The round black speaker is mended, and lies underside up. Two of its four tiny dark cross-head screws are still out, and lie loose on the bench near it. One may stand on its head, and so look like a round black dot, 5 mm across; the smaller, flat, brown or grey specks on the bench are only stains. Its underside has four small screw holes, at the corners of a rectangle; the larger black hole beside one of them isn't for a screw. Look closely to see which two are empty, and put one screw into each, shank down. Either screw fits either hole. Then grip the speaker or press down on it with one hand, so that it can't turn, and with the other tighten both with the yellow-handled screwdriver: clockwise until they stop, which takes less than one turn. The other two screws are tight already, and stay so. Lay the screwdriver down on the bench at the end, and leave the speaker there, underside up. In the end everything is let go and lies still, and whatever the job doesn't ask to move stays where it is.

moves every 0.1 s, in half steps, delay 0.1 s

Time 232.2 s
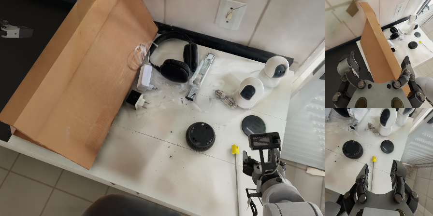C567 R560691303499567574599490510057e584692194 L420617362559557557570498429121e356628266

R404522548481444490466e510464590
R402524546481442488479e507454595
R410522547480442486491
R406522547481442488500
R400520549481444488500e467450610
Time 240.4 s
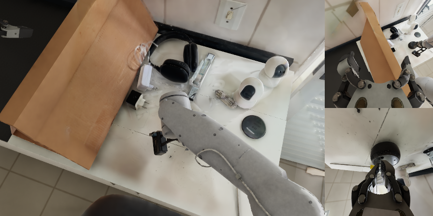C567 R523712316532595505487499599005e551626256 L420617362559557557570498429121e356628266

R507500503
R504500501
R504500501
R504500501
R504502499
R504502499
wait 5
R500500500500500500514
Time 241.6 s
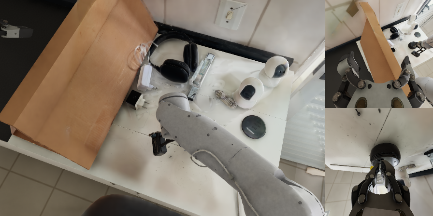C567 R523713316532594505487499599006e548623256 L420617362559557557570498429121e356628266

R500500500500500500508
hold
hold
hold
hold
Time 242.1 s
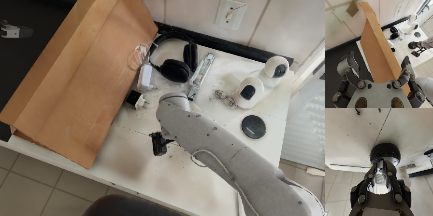C567 R524713316533594505487499599014e548623256 L420617362559557557570498429121e356628266

R500496500
R500494500
R500488500
R498484500e489478494
R498488502e489480496
R502494502
R500498500
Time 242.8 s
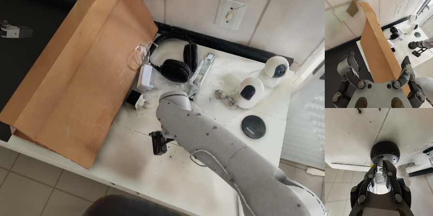C567 R524711316532595505487499599014e548620255 L420617362559557557570498429121e356628266

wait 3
R489490496496490509500
R477480491492482518500
R466482485488476531500
R458492478494472538500
R477496487487482523500
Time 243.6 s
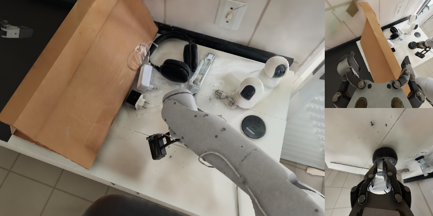C567 R517709313516599504474501596014e550617253 L420617362559557557570498429121e356628266

R482492485480474521500e292400468
R480484486478464529500e352438479
R475472481474456541500e428474491
R462472467470448550500e486504503
R458504458468450552500e513536520
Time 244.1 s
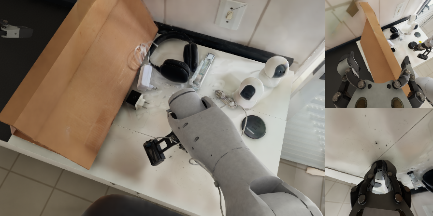C567 R509710311495600497456501590014e536608251 L420617362559557557570498429121e356628266

R458538456468454550500e521566532
R471558461473466537500e518572535
R484564473482480522500e510566528
R494544489493494508500
R497524497
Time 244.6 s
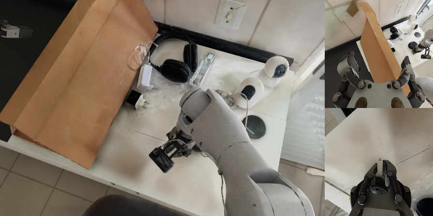C567 R503718305472593477434499575014e538618256 L420617362559557557570498429121e356628266

R498512500
R498510500
R500506500
hold
hold
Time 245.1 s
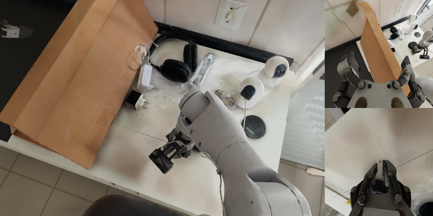C567 R502721305472593476434499575014e538620257 L420617362559557557570498429121e356628266

hold
R500506500
R500510500
R500512502
R498514502
R498512500
R500510498
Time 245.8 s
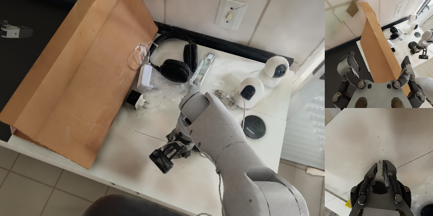C567 R502723305472593476434499575014e538622257 L420617362559557557570498429121e356628266

R500506500
R500506500
hold
hold
hold
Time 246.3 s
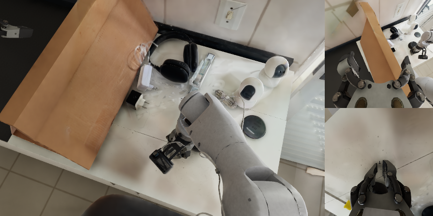C567 R502724305472593476434499575014e538623257 L420617362559557557570498429121e356628266

hold
R500502498500500500495
R500502498500500500495
R500502498500500500495
R502502498498500500495
R502502498498500500495
hold
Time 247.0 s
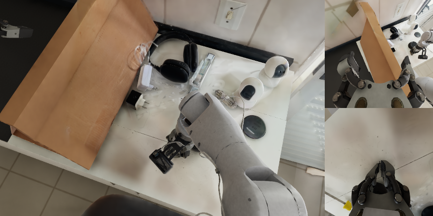C567 R502724305471593476434499575005e538623257 L420617362559557557570498429121e356628266

hold
hold
R502502498500500500507
hold
hold
hold
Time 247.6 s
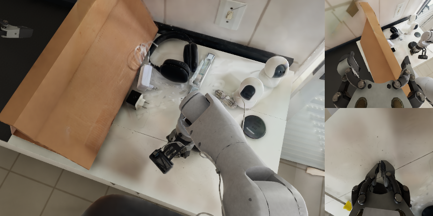C567 R502724305471593477434498575005e538622257 L420617362559557557570498429121e356628266

hold
R502470500
R502438500502498498500
R512398518509496494500
R524378527514494491500
R552418550530488479500
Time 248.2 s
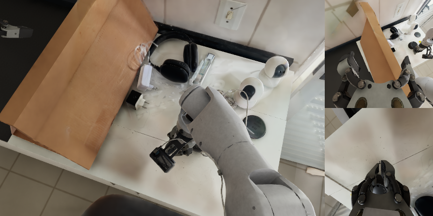C567 R504712305475594477433500574005e538615254 L420617362559557557570498429121e356628266

R576464567542482468500
R582488566543480464500
R584490565543480464500
R576494557538480467500
R569496550533484472500e521490491
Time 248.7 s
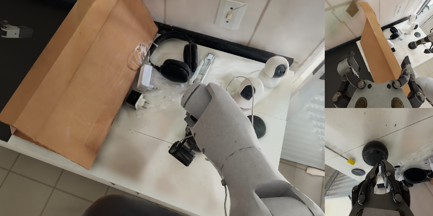C567 R524706321505599512421497561005e536604249 L420617362559557557570498429121e356628266

R549508536524488480500e527504500
R528522525516492488500
R508524510505496495500
R502518502
R498508502e515510505
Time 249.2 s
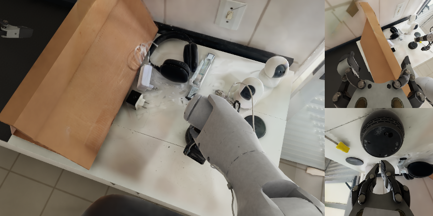C567 R534709328518594528416500554005e539605249 L420617362559557557570498429121e356628266

R498504502e517508502
R495502503
R495498503
R497496505
R497494505
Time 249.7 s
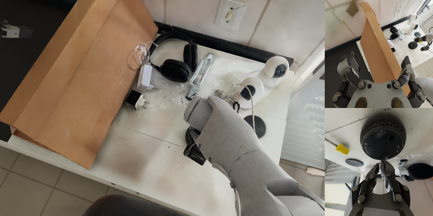C567 R534711328518594528416500554005e541606249 L420617362559557557570498429121e356628266

R497494503
R497496503
R498496502
R498496502
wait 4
R497504497500500500508
R494510493
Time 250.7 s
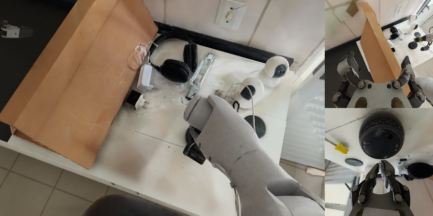C567 R534711328517594528416499554005e541606249 L420617362559557557570498429121e356628266

R494512491
R496512493
R499510494
R499510494
R497506497
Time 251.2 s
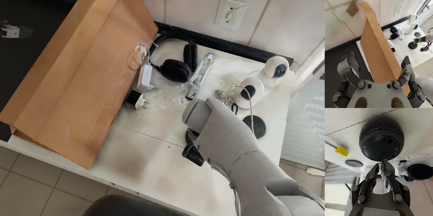C567 R533712328518594528416500554005e541606250 L420617362559557557570498429121e356628266

R497506497
R498504498
R500504498
hold
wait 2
R500502500500500500514
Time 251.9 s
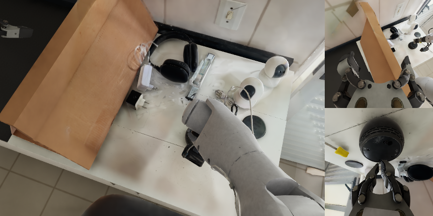C567 R533713327517594528416499554005e542607250 L420617362559557557570498429121e356628266

R500502500500500500508
hold
hold
hold
hold
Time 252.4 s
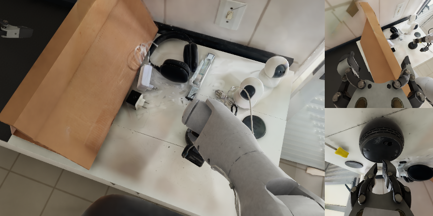C567 R533713327517594528416499554014e542607250 L420617362559557557570498429121e356628266

R500496500
R500494500
R500488500
R500484500
R500486500
R500492500
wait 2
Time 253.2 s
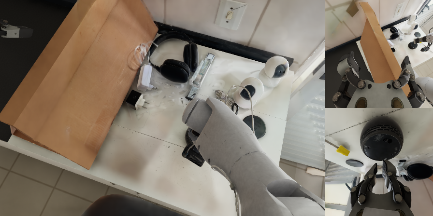C567 R533711327517594528416499554014e541605249 L420617362559557557570498429121e356628266

hold
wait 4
R487486487495506503500
R473472471487512505500
R456480457479518509500
R446494449475522510500
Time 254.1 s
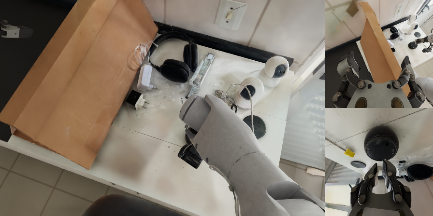C567 R531709323517596522418501558014e541604248 L420617362559557557570498429121e356628266

R454510457481518508500
R465520473487512507500
R484522485493504504500
R493520495e477504505
R498514498e476500501
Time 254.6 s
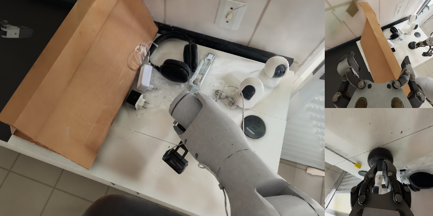C567 R521710314511599506427505568014e537605249 L420617362559557557570498429121e356628266

R504508499
R502504502
hold
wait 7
R502506502
R503512503
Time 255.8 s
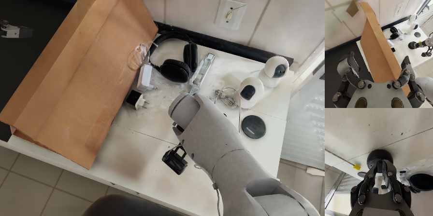C567 R521712314512599506426505568014e535605250 L420617362559557557570498429121e356628266

R502510502
R500506500
hold
hold
hold
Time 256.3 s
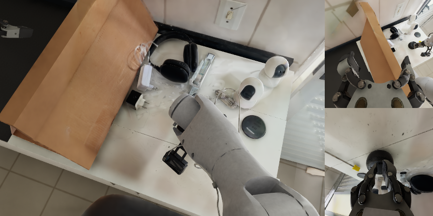C567 R521714315512599506426505568014e535607250 L420617362559557557570498429121e356628266

hold
R500500500500500500495
R500500500500500500495
R500500500500500500495
R500500500500500500495
R500500500500500500495
hold
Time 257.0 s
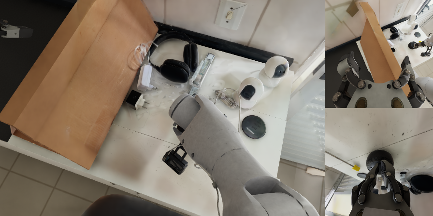C567 R521714315512599506426505568005e535607250 L420617362559557557570498429121e356628266

hold
hold
R500500500500500500508
hold
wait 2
R502500500495500513500
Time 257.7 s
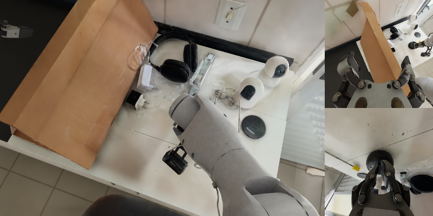C567 R521714315512599506426505568006e535607250 L420617362559557557570498429121e356628266

R502500502490500529500
R509498502487502536500
R511498502487504536500
R509500502494504520500
R507502503
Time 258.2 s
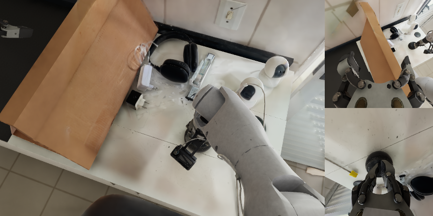C567 R521713315488599497427493568006e544610251 L420617362559557557570498429121e356628266

hold
hold
hold
R500500500500500500514
R500500500500500500508
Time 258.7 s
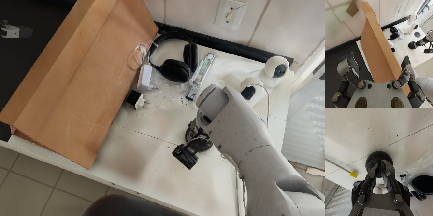C567 R522713315487599497427493568007e545611251 L420617362559557557570498429121e356628266

hold
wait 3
R500496500
R500494500
R500488500
R500484500
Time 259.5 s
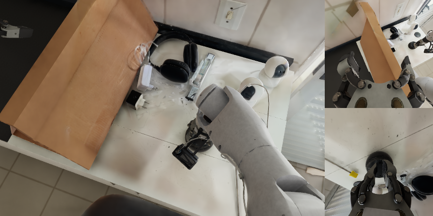C567 R522713315487599497427493568014e545611251 L420617362559557557570498429121e356628266

R500488502
R500494502
R500496500
hold
hold
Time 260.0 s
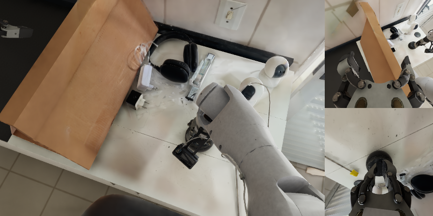C567 R522711315487599497427493568014e545610251 L420617362559557557570498429121e356628266

hold
hold
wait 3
R513486493500512500517 L531506491505492505500
R526470486498524500517 L562514484509484512500
R550472475498542498511 L604518469515478519500
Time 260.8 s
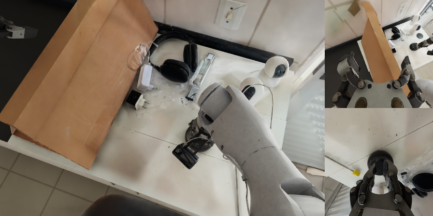C567 R522710314487599497430493571019e545609250 L421618362556557560573499432121e356628266

R564482465497556497500e515454464 L625524462518472525500
R574490457495560497500e502452465 L638534455519472529500
R581490460496560493500 L634538458517472529500
R570496464496562493500 L632546457516478527500
R561498468497562495500 L630550457516480525500
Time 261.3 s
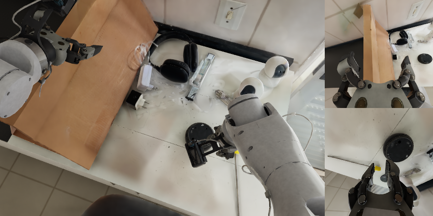C567 R538706306487599501476496597030e548598242 L454624354524553581588524459121e367605267

R544506476495560495500 L625566456510490518500
R533512482494562493500 L625576454507500513500
R526516488496560493500 L609592453503508503500
R524518489496558493500e484500503 L595596456506510499500e640432475
R522518489494560493500e507502503 L586620452501520494500e593484524
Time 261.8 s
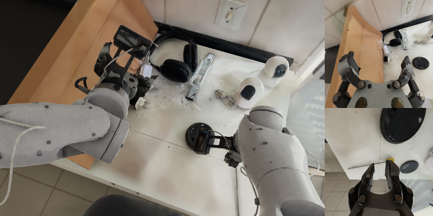C567 R545707302490599503528499596030e539595241 L480638344516550585587533464121e395582270

R512518489496562499500 L577634450495530489500e555526564
R512520489495560497500 L564638449489536488500
R520522487495558495500e523506503 L561628450488538484500
R518522490495560495500e543506499 L555630453488536482500
R508520490496562501500 L551632454488534484500e559558563
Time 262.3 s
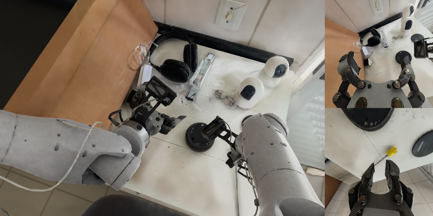C567 R551712301498600504579499561030e540595241 L503669331548546574576520438121e411589285

R508520490496560499500 L553634453488536484500e570564558
R512520489495560497500 L552630458493536485500
R514520489495554497500e533512503 L547622463491530488500
R512518489495548497500e539512500 L541612464492528490500
R503514493497538503500 L533582472494522491500
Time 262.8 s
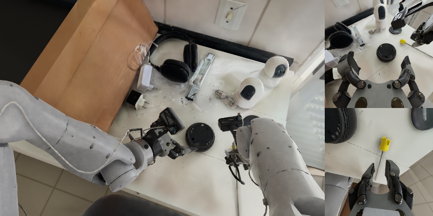C567 R554716299502600501599498512030e545597242 L518698319576541551554504416121e424607299

R503510497498526500500 L520564481495516495500
R504506499500512500500 L512532491497508497500
L502514498
hold
hold
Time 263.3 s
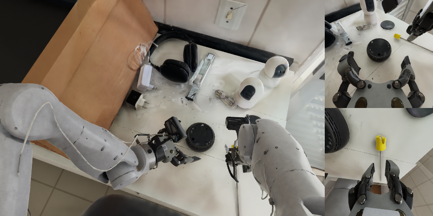C567 R555718298501600500600499496030e548599242 L522708316582539542546499411121e430617303

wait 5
R502508500 L507510505503500495500
R504518499 L512522508507500492500
R504522499 L521538510506500489500
R504520499 L528544514507500484500
R502518500 L534536515506500489500
R500516502 L536526515503500493500
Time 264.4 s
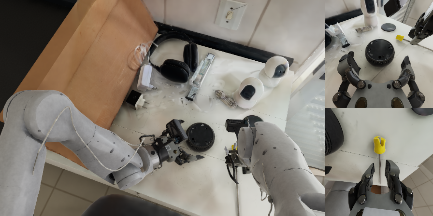C567 R556722298501600500600499496030e549601244 L526714319585529545547500412121e434628305

R500512502 L534510513
R500508502 L525504509e529504494
R500504502 L513500505e523496493
L505498503
hold
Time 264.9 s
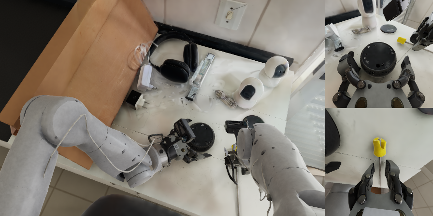C567 R556724298501600500600499496030e549602245 L532717321586526545546499411121e440633304

hold
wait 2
R500500500500500500470 L498500500500500500460
R500500500500500500470 L500500500500500500460
R500500500500500500482 L500500500500500500460
L500500500500500500460
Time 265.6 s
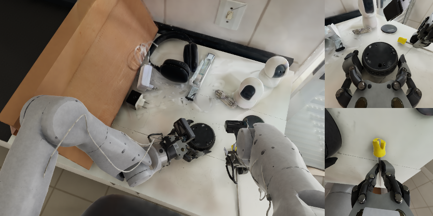C567 R556724298501600500600499496006e549602245 L532717321586526545547499411103e440632304

L500500500500500500460
R500500500500500500495 L500500500500500500460
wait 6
R500468500
R500434500502500500495
R492390512525498503495
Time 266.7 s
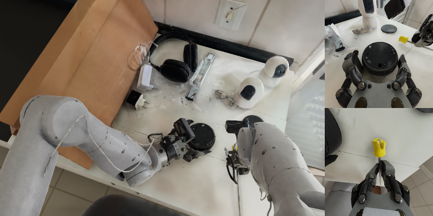C567 R556721297501600499600499496006e549599242 L532717321586526545547499411103e440632304

R485366516546496504495e524404384
R482358512556494504495e536408359
R474360514563494507495
R474362512563494507495
R475364510562492505495
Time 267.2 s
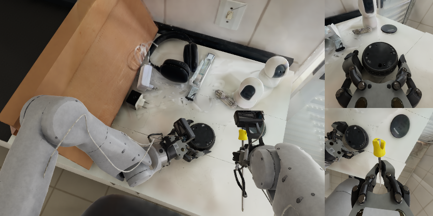C567 R553689302498591542600502501006e554581216 L532717321586526545547499411103e440632304

R474372512562492505495e546490373
R472382512561494505495e556506391
R447408522563492509495
R437432528563492507495
R418478535559490505495
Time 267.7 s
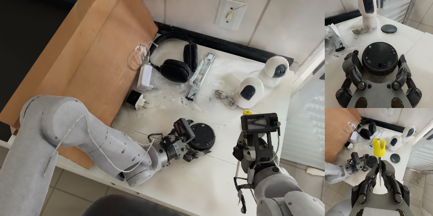C567 R545660307492553585600502508006e562580195 L532717321586526545547499411103e440632304

R405508544557490506495
R400540539546494504495e537572668
R406550537540498504496e525600677
R437550522522506505496
R469548507505516503496
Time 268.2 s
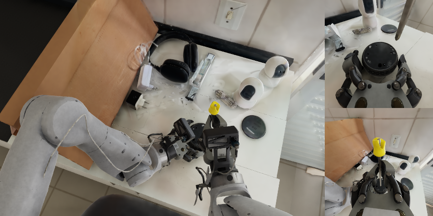C567 R526660317490507599600499510006e568592223 L532717321586526545547499411103e440632304

R484530502500510502496
R486524501
R496516501e515524511
R498512500e516522509
R500506500
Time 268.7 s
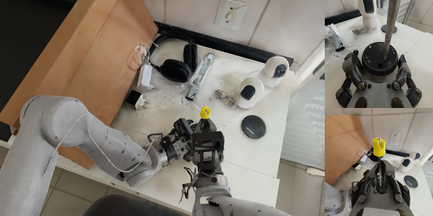C567 R523667318496506600600499504006e568601234 L532717321586526545547499411103e440632304

hold
hold
R498496500
R498496500
hold
hold
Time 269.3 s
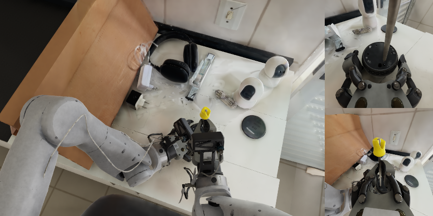C567 R523667318496506600600500504006e569603234 L532717321586526545547499411103e440632304

hold
R500506498500504500496
R501512494500508500496
R494516493
R493516495
R496512499e511518506
R500510500e513518503
